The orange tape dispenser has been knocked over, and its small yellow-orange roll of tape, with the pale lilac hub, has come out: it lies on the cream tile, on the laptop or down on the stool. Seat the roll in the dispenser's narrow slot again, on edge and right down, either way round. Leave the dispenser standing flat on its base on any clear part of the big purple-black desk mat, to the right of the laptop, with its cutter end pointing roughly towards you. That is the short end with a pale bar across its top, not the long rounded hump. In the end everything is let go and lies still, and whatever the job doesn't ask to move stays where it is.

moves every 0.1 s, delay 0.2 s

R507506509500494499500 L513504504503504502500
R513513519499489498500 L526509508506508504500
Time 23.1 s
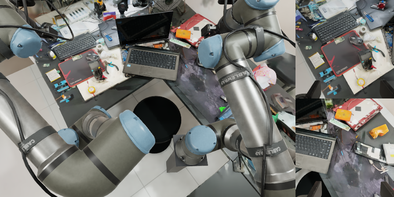C563 R566642393501588547600497503087 L393642386498589546600500504087

R525525535499479496500 L550516515511515507500
R531532544498473495500 L562520520514518509500
R537536551498468494500 L573523522516521510500
R536535551498468494500 L572524522517521510500
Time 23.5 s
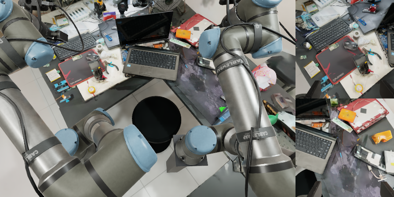C563 R572647401495589546598495521087 L404646390499584554600506492087

R537535551498469494500 L572524521516521510500
R537535551498469495500 L572524522516521510500
R537535551498469495500 L572524522516520510500
R536535551499469495500 L572524522516521510500
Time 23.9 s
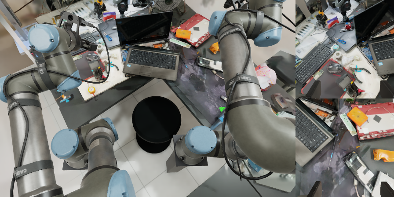C563 R586661419484591539581489558087 L431654397506571570593522469087

R536536550499469494500 L572524521516521510500
R537536551498469494500 L572525521516521510500
R536538549498468494500 L572526521516521510500
R536539549498468494500 L572525521516521510500
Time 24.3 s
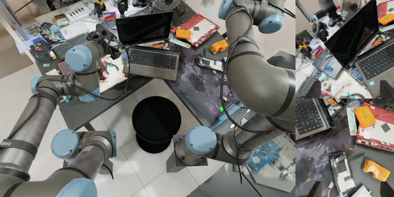C563 R600674437477593529552486585087 L457662404519556581578541453087

R534543546498468494500 L572525521516521511500
R534546545498468494500 L572525520516520510500
R531552540498468494500 L573524521516521510500
R529554538498468495500 L573524521516521510500
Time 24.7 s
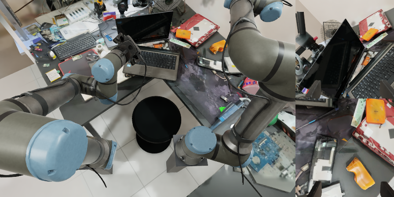C563 R611686453475595518518486597087 L480670410533543584561558446087

R526554534498470495500 L570523520515520510500
R525553533498472495500 L566522519515519510500
R518540523499479496500 L549516514511514507500
R513528516499486497500 L534512510508510505500
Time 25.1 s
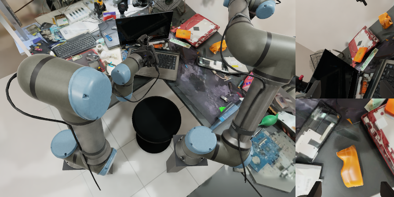C563 R624708468477597504473489596087 L510680418552530580536577448087

R505511507500494499500 L515505504503504502500
R502505504 L506502502
hold
hold
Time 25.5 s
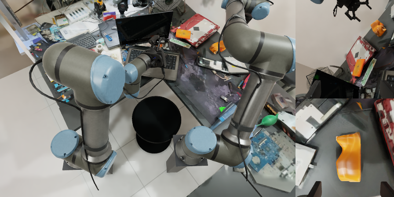C563 R628717473480598499457492590087 L521684421559526576526584452087

hold
R498513500
R496526499
R494538498
R494540498
R494536499
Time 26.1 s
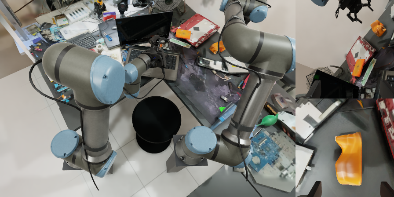C563 R627722473480598500457491590087 L521684421559526576525584452087

R495531499
R495526499
R495525499
R496518500499500499460
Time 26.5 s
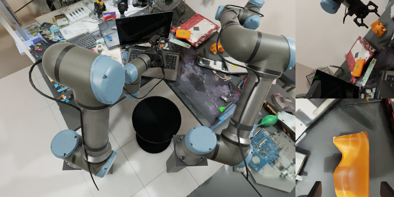C563 R625735473480598500457491590087 L521683421559526576525584452087

R497513500499500499460
R499506500499500500460
R500504500500500500467
R500502500500500500482
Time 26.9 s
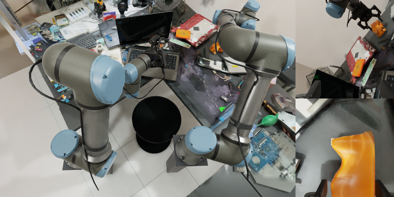C563 R624740473481598499457492590066 L521683421559526576525584452087

R501501500500500500484
R500501499500500500484
R500501499500500500484
hold
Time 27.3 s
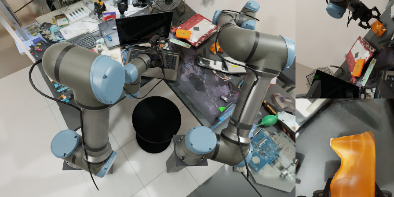C563 R624741473480598499457492590056 L521683421559526576525584452087

hold
R500490499
R500479499
R494460487495505496490 L513504500
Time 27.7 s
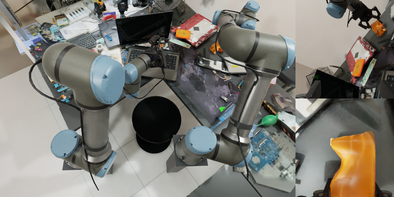C563 R624741473480598500457492590056 L521683421559526576525584452087

R488448476491511492490 L526507501
R479446458485518486490 L549513503
R475453449483522483490 L561516505
R472457442481524481490 L571519505
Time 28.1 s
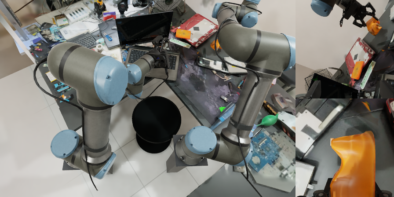C563 R621727467486599493464502593056 L527685421559526576525584452087

R472457442481525481490 L570519504
R473458445482524482490 L570519504
R474460447482523483490 L570519504
R481471461487516487490 L567518504
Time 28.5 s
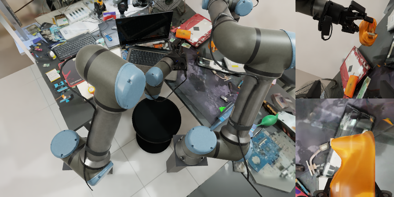C563 R610712446503595470497530595056 L552691422559526576525584452087

R487479474491511491490 L565518504
R494490490497504496490 L548514503
R497494495 L533510502
R500497501 L513506500
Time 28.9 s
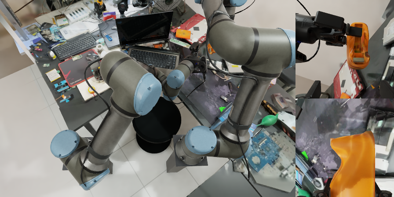C563 R603702433509588454521544587056 L575697423559526576525584452087

R500498500 L507503500
L501502500
L501502500
L501502500
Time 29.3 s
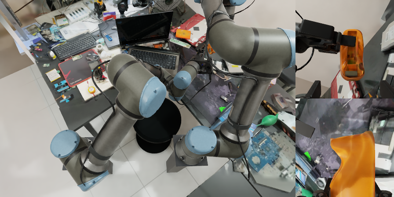C563 R603702433509588453522544587056 L581698423559526576525584452087

L501502500
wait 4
L510506509500499501500
L520511519500499502500
L524513525
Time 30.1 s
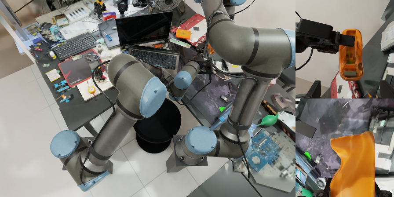C563 R603701433509588453521544587056 L582699423559526576525584452087

L520511524
L517509522
L515508522
L511506516500500501460
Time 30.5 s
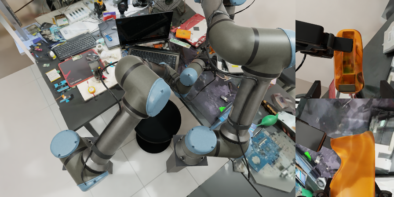C563 R603701433509588453521544587056 L590703431558527577525584452087

L507504512500500501460
L502502505500500501460
L500501503500500500469
L499501501500500500484
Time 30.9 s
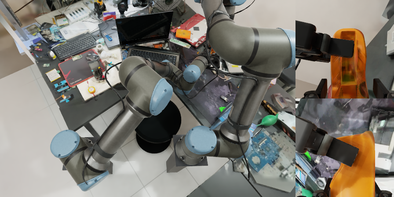C563 R603701433509588453521544587056 L594705436558527577524584452063

L499501501500500500484
R500500500500501500532 L499501501500500500484
R500500500500501500532
R500500500500500500532
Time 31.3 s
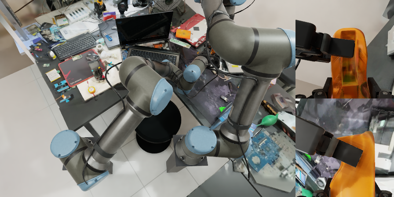C563 R603701433509588453521544587056 L594705437558527577524584452056

R501500500500500500523
R500492505500500500512
R498484509
R496470515501502500500
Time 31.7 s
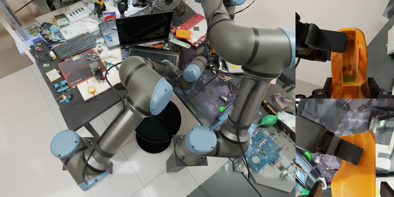C563 R603701433509588453522544587087 L594705437558527577524584452056

R495463518502504500500
R497468508510517501500 L497503492495493497490
R499479496517528502500 L494506485489486494490
R502492484521535503500 L488510471480474488490
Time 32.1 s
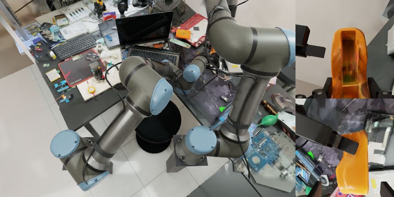C563 R602690438507589455526542587087 L594705437558527577524584452056

R503496483520533502500 L485510465475468484490
R503501485514525502500 L482513458472463481490
R502501490510517501500 L482513459472463481490
R500501496504507501500 L483513458472462482490
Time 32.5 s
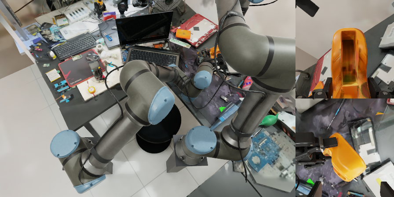C563 R602686434492597478558522578087 L589711427536542583552565444056

R500501498502503500500 L483513458471463482490
L484513457471463481490
L484512457472463481490
L485518456473463482490
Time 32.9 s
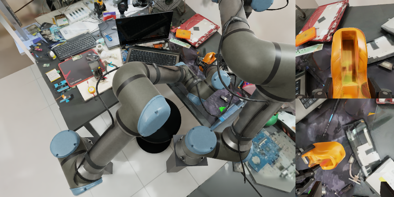C563 R602687432489598486566518573087 L581717412509568573586531460056

L484523455473464483490
L487534465482476488490
L490539474491488494490
L495537487
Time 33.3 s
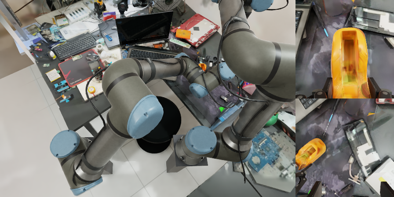C563 R602687432489598486566518573087 L575726396498589546600503498056

L497531492
L500519497
L500512498
L501504499
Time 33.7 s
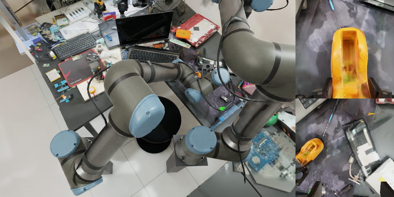C563 R602687432489598486566518573087 L573738391498591542600500504056

hold
hold
hold
hold
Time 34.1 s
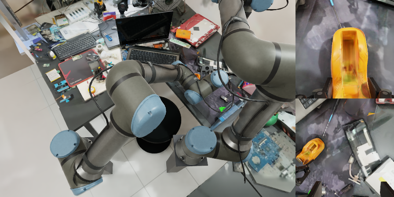C563 R602687432489598486566518573087 L573740391498591542600501504056

L501501500
hold
L500502500
L500502500
L500503500
L499503500
L500503500
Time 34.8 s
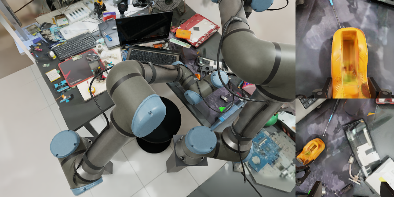C563 R602687432489598486566518573087 L573741391498591542600500504056

L499503499
L499504499
L500500500
hold
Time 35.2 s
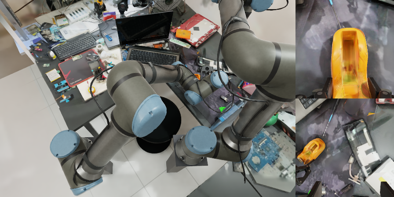C563 R602687432489598486566518573087 L573741391498591542600500504056

hold
hold
hold
L500500500500500500531
